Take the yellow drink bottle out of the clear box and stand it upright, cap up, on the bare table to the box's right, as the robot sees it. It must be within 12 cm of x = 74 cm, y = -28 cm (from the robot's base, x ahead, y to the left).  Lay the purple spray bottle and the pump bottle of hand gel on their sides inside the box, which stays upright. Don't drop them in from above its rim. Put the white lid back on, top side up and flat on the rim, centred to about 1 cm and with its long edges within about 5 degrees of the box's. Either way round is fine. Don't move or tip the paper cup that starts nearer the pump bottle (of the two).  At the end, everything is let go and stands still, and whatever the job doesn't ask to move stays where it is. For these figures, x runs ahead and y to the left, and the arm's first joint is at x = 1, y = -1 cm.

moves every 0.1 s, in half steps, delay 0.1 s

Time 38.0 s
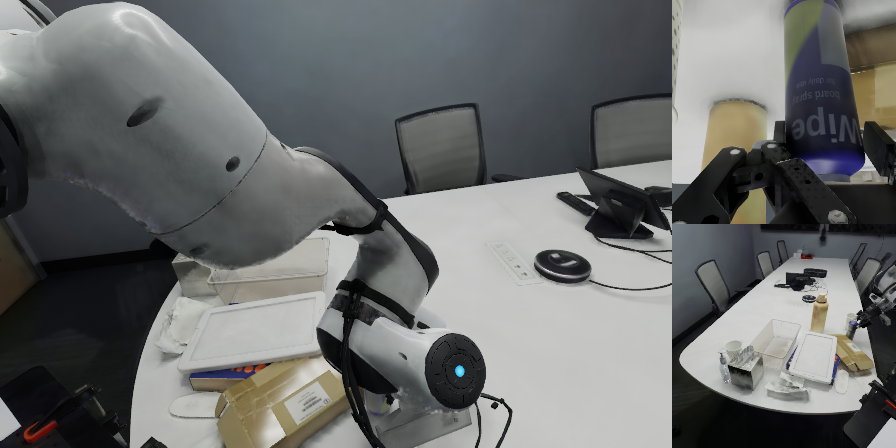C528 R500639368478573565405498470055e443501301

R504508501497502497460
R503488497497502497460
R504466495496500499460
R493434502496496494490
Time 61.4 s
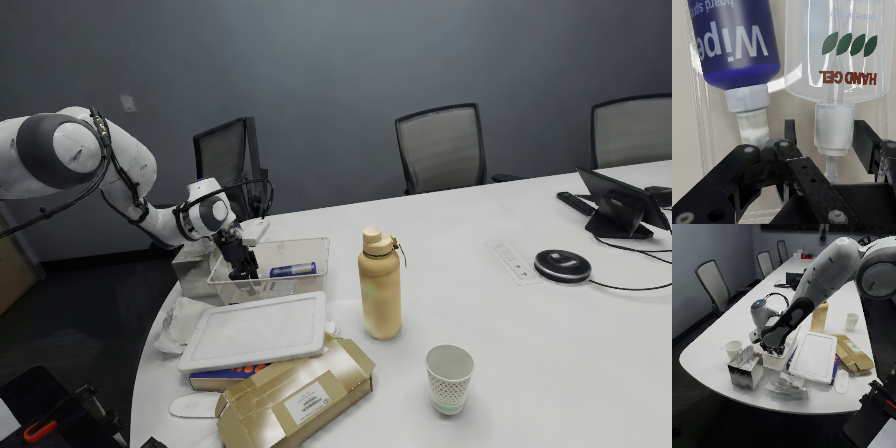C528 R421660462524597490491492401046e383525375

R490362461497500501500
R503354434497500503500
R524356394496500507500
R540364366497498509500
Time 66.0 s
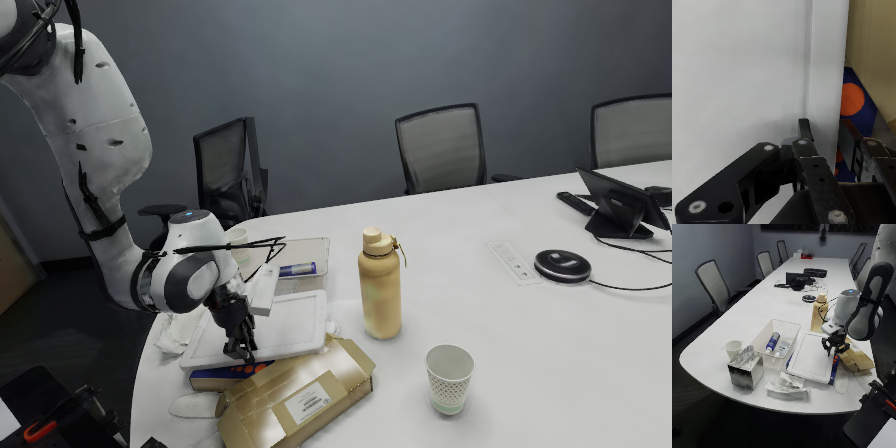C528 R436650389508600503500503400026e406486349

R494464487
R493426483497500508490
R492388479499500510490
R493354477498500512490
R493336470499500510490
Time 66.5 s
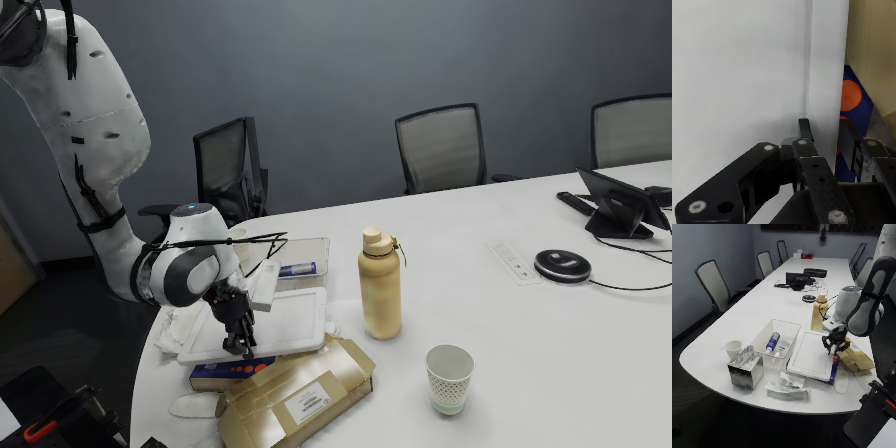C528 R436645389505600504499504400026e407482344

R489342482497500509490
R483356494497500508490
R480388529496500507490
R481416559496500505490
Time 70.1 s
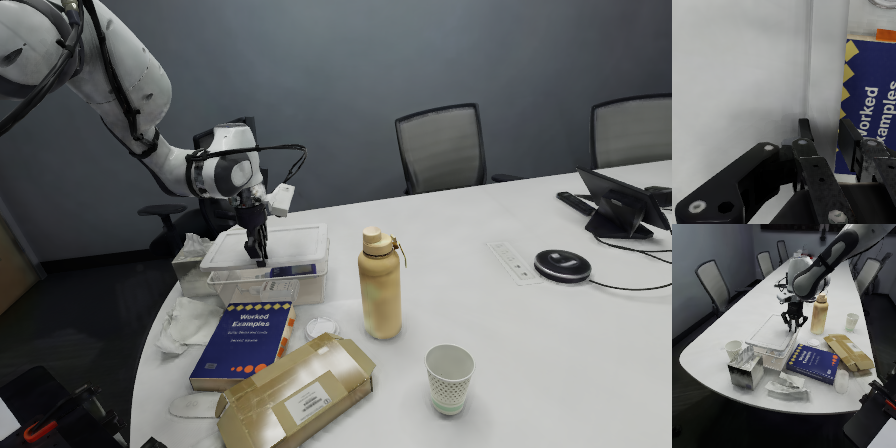C528 R437625443499600503499502400026e407490352

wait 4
R501508503
R503516503503500499490
R507528504
R508538507505500497490
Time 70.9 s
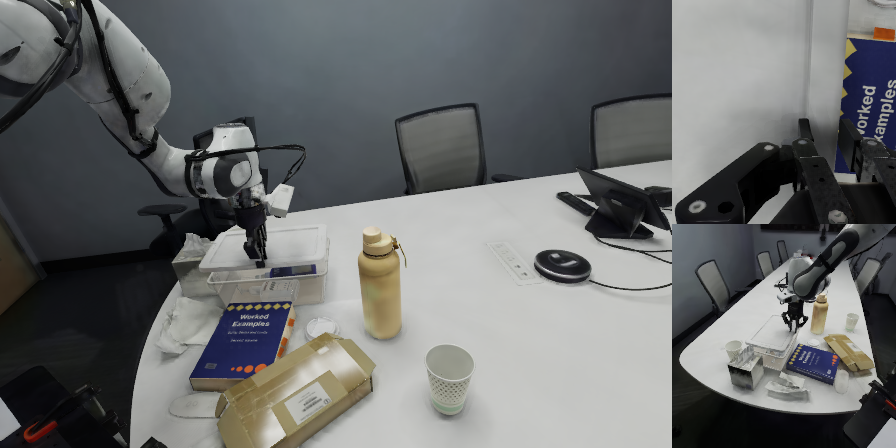C528 R437626442499600502499502400026e407490351

R511546512507502498490
R512552515507502498490
R510554514507502498490
R510552514
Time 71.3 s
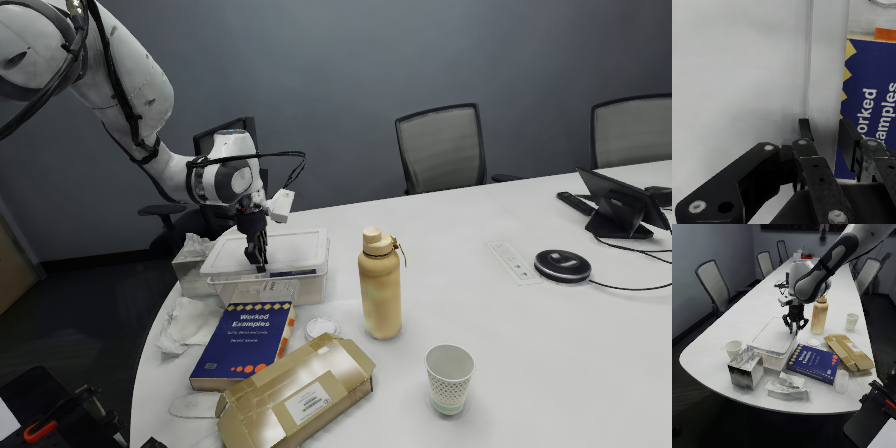C528 R437629442499600502499502400026e408491352

R508544513
R508536513
R508526515
R508520515
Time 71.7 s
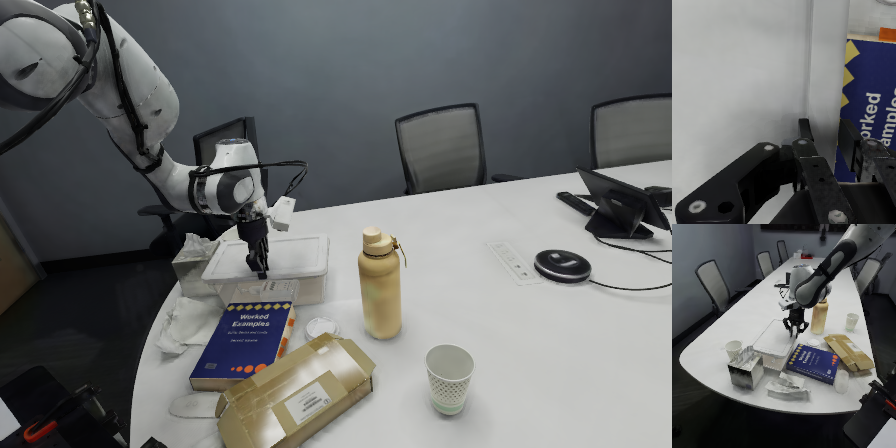C528 R437633441499600503499503400026e409493353

R510518516
R510518516
R508516513
R505514510
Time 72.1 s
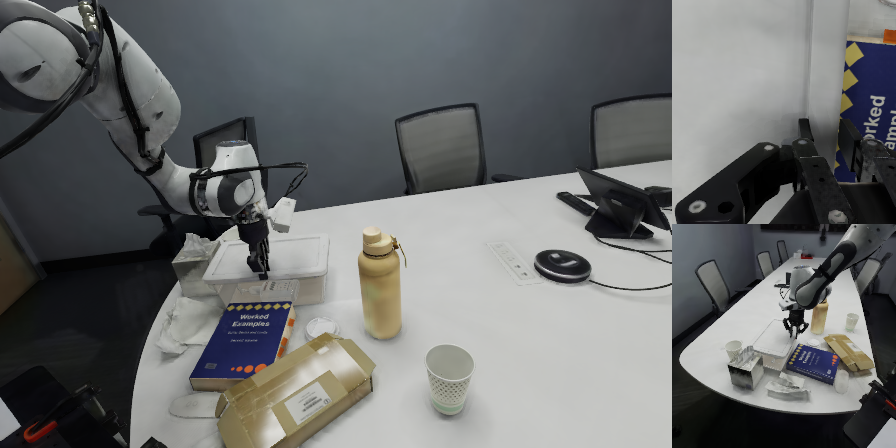C528 R437634442499600504499504400026e409494353

R503508509
R503506505
R501502504
R501498503
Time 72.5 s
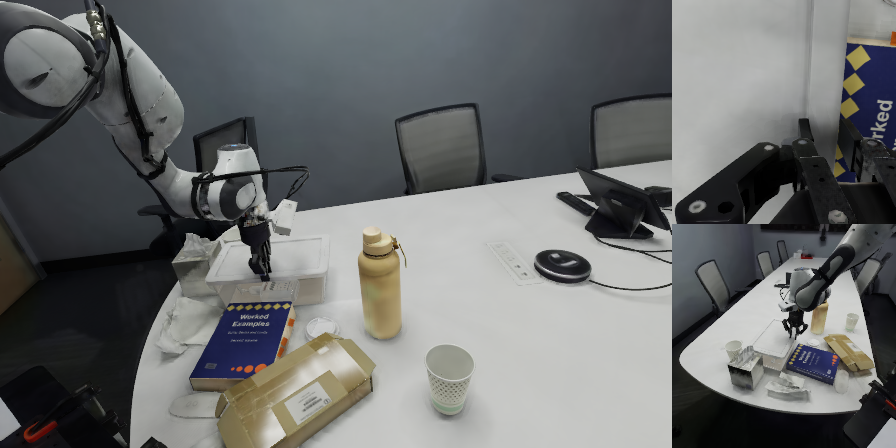C528 R438636443500600505498505400026e410496354

hold
hold
R500498500499500502517
R500498500499500502517
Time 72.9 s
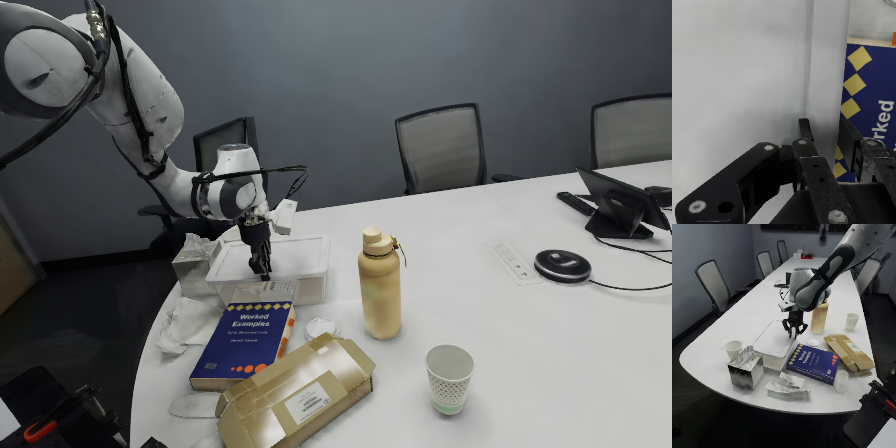C528 R438636443500600505498505400026e409496354

R500480500499500502518
R497462497497500501511
R491432482497500501508
R482404467497500503506
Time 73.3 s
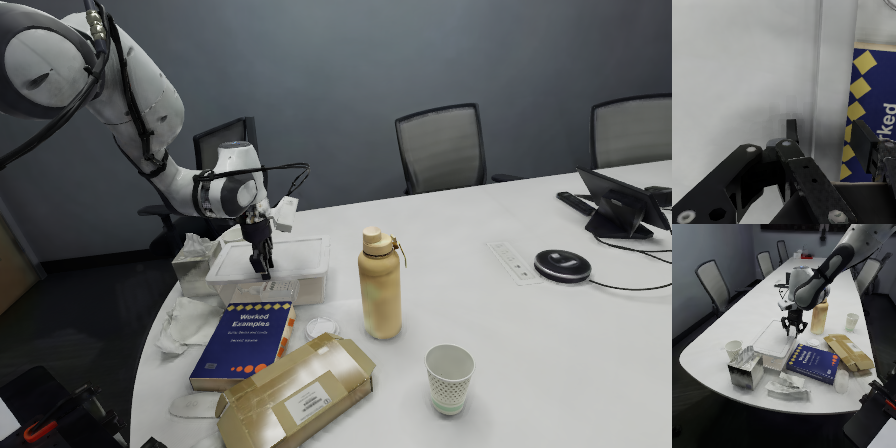C528 R439634445501600507498507400045e409495354

R469378441495500503516
R458364417494500504512
R452372404494500504517
R451386400494500506509
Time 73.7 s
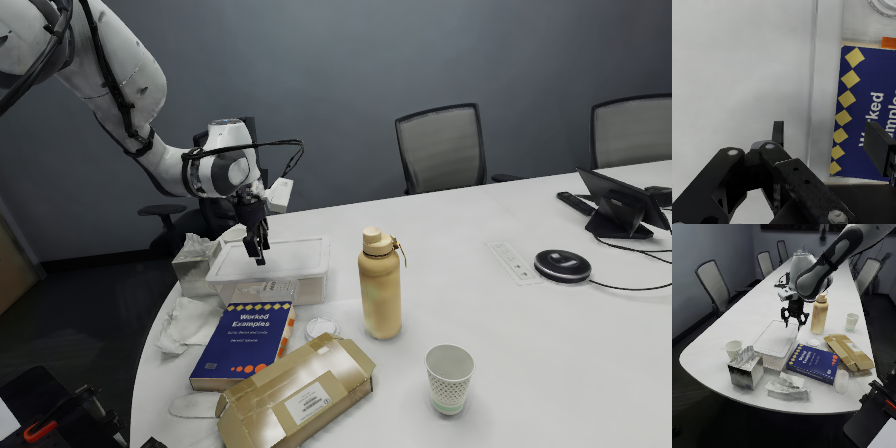C528 R438620443502600508499508400062e406486349

R457424412494500506508
R466456432494500506500
R473480447496498507500
R478492459496498507500
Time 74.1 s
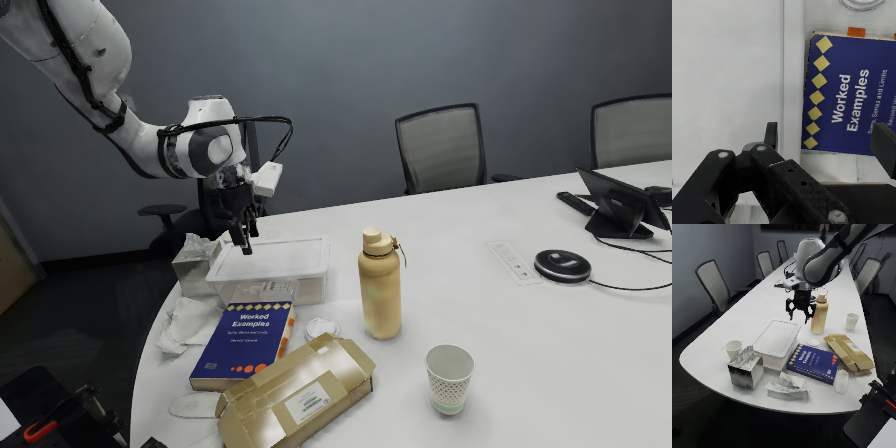C528 R435609436502600507498507400070e402476341

R480494466496498507500
R482492471498498506500
R485488476
R491488482
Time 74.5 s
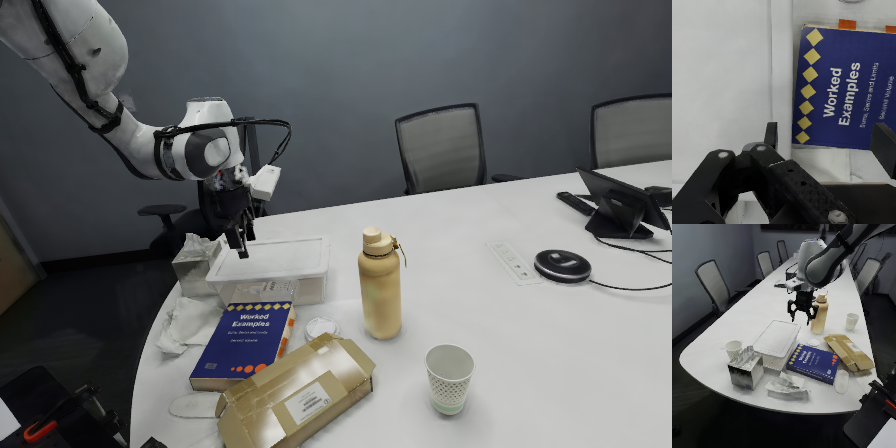C528 R433610433500600506498506400070e402475340

R495490490
R497494495
hold
R501504504
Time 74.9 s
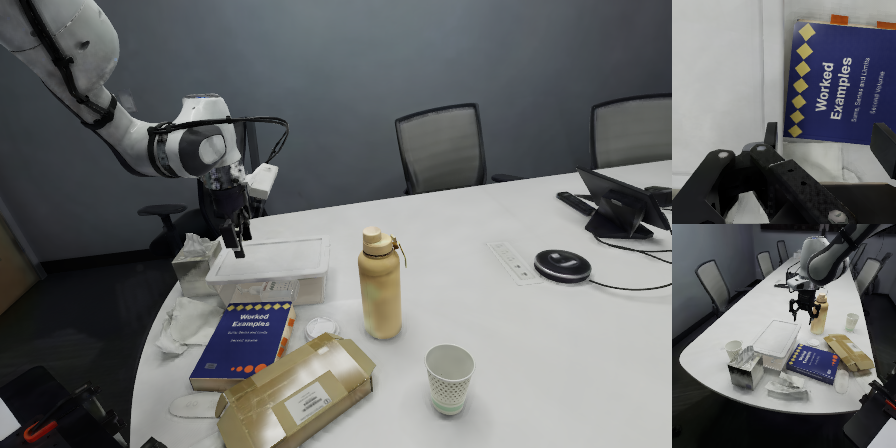C528 R432608431500600505499505400070e401473338

R503504505
R503504505
R503504505
R503504505
R503504505
R503504505
R503504505
R503504505
R503504505
R503504505
R503502505
R503502505
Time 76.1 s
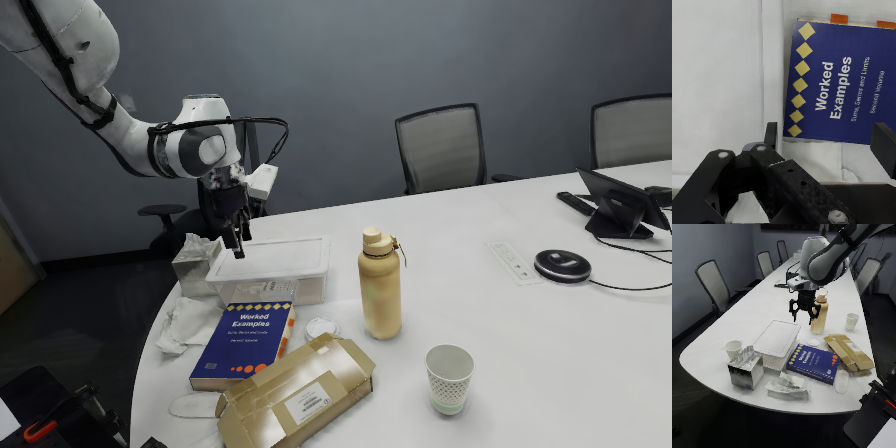C528 R432608431499600505499505400070e401473338

hold
hold
hold
hold
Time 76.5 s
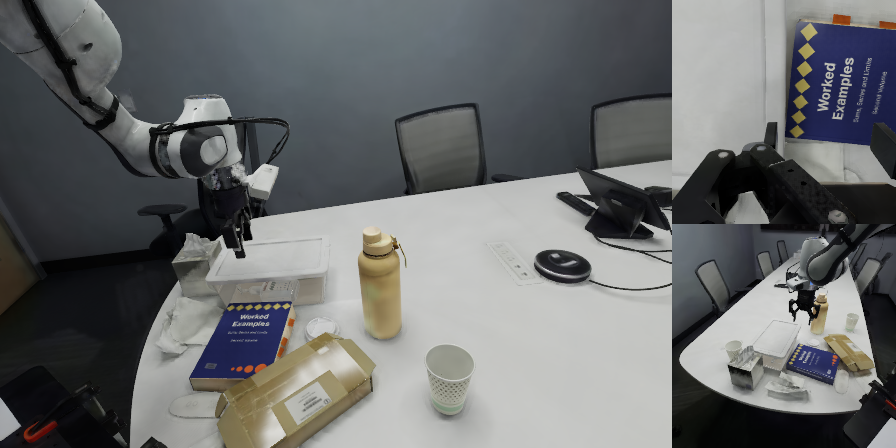C528 R432608432499600505498505400070e402474338

hold
hold
hold
hold
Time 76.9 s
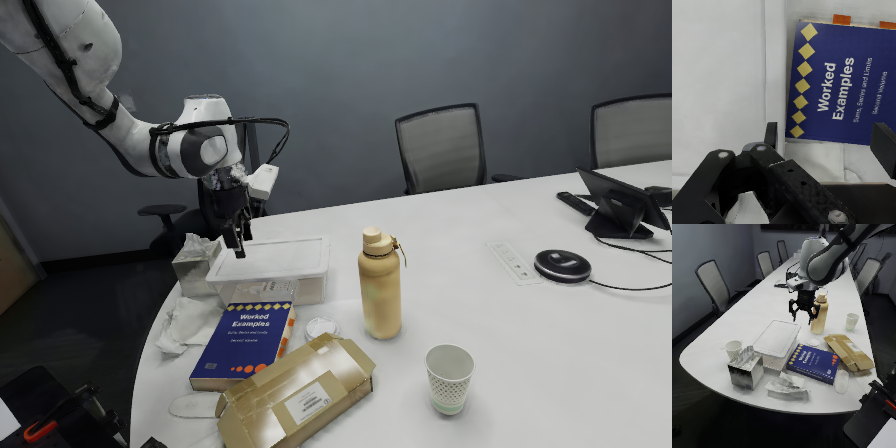C528 R432608432499600505498505400070e402474338

done
